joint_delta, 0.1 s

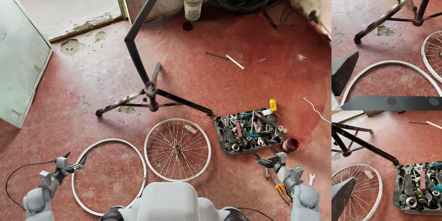R joints -125 44 83 110 62 -20 -39, 360 -453 436, 81 37 -44, 30 -93 -22, 101. L joints 132 -48 -98 -110 -55 24 44, 321 519 465, 81 -25 -53, -25 -97 7, 101. Camera 23 -30 1634, 43 6 -90, 2 -100 -6

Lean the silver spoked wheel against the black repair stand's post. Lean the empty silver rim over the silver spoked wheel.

R598450333433528550536500 L479514576570484461463500
